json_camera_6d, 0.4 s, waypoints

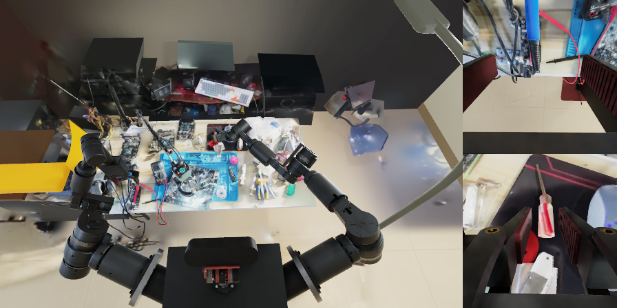R -84 -113 1436, -24 -9 97, 92 -34 20, 31. L -494 140 1134, 1 52 85, 100 -4 2, 86. Camera 1204, -1 -52 -86
{"right": {"position": [-0.084, -0.113, 1.436], "rotation": [-0.310, -0.936, -0.166, 0.920, -0.340, 0.198], "gripper": 0.031}, "left": {"position": [-0.494, 0.140, 1.134], "rotation": [-0.043, -0.853, 0.520, 0.999, -0.040, 0.017], "gripper": 0.086}}

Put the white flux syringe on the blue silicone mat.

{"right": {"position": [-0.084, -0.121, 1.424], "rotation": [-0.298, -0.940, -0.164, 0.923, -0.327, 0.202], "gripper": 0.066}, "left": {"position": [-0.494, 0.140, 1.134], "rotation": [-0.043, -0.853, 0.520, 0.999, -0.040, 0.017], "gripper": 0.086}}
